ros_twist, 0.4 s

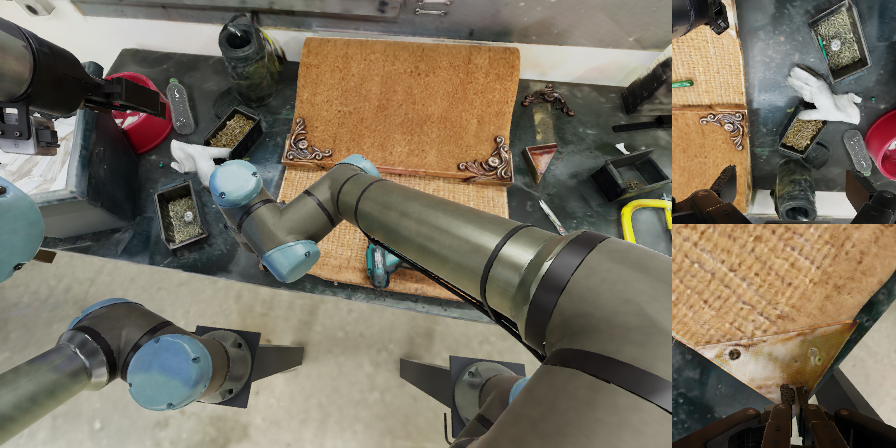R 249 224 89, -9 10 -99, -84 -55 2, 6. L 373 362 429, 48 0 -88, 1 100 0, 87. Camera 72 1 767, 38 9 -92, 11 -99 -5

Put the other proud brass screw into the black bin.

right_twist: {linear: {x: 0.005, y: -0.004, z: 0.043}, angular: {x: 0.00, y: 0.00, z: 0.00}}
right_gripper: {position: 0.000}
left_twist: {linear: {x: 0.000, y: 0.000, z: 0.000}, angular: {x: 0.00, y: 0.00, z: 0.00}}
left_gripper: {position: 0.087}
